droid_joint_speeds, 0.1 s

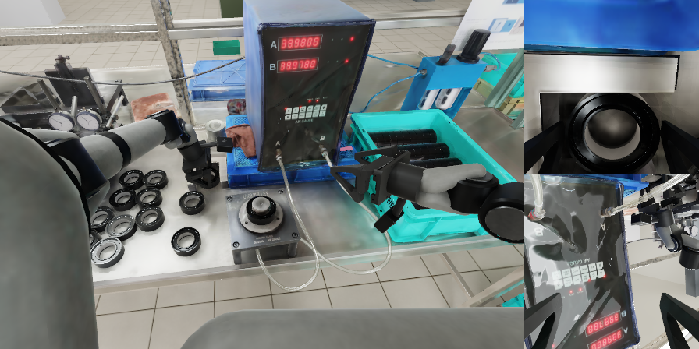R joints -79 69 -112 -116 -106 30 -1, 434 -109 220, 71 64 -29, -64 76 12, 79. L joints -49 29 -49 -56 -7 14 -65, 601 219 21, 4 -25 -97, -99 -15 0, 76. Torso joints 709. Base. Camera 66 62 564, 70 -1 -71, -1 -100 0

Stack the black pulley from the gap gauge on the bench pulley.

[0.00, 0.00, 0.00, 0.00, 0.00, 0.00, 0.00, 0.11, 0.01, -0.02, 0.02, 0.03, -0.02, -0.01, 0.01, 0.35, 0.000, 0.000, 0.000, 0.00]
